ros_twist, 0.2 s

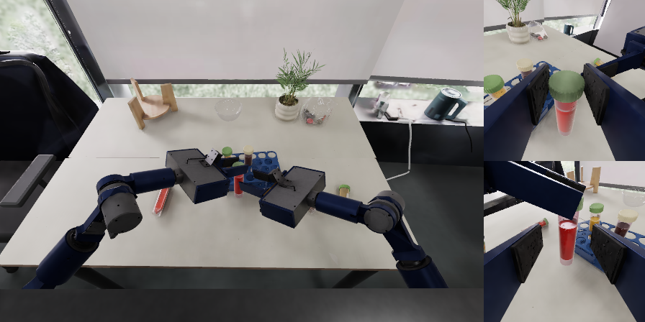R 480 -23 163, 55 74 -38, 76 -64 -13, 51. L 514 9 185, 51 -76 -41, -78 -60 15, 33. Base. Head 0 50. Camera 119 -1 663, 65 0 -76, 0 -100 -1

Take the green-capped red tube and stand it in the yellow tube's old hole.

right_twist: {linear: {x: 0.000, y: 0.000, z: 0.000}, angular: {x: 0.00, y: 0.00, z: 0.00}}
right_gripper: {position: 0.052}
left_twist: {linear: {x: 0.010, y: 0.013, z: 0.003}, angular: {x: 0.01, y: 0.00, z: 0.01}}
left_gripper: {position: 0.028}
cmd_vel: {linear: {x: 0.000, y: 0.000}, angular: {z: 0.00}}
head: {pan: 0.00, tilt: 0.00}
